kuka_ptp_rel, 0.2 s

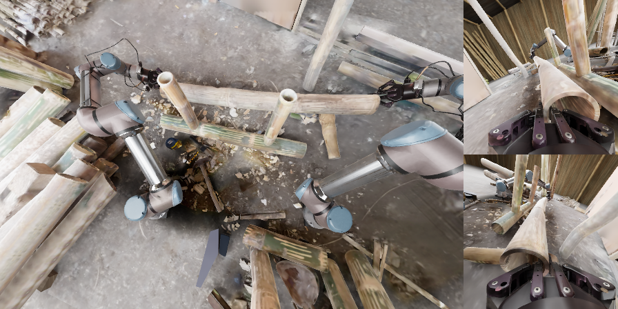R joints 43 -60 68 -63 -48 23, 614 -678 241, 19 76 -62, 96 -1 28, 14. L joints -64 -150 -41 -139 36 -5, 756 453 130, -9 -95 -30, -93 19 -32, 13. Camera 82 7 969, 25 3 -97, 5 -100 -2

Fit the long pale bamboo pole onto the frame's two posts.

R: PTP_REL {A1 -0.02, A2 1.39, A3 -2.59, A4 3.29, A5 -1.05, A6 0.69}
R: GRIP(0.4)
L: PTP_REL {A1 0.07, A2 -0.18, A3 0.71, A4 -3.17, A5 0.60, A6 -0.36}
L: GRIP(0.0)
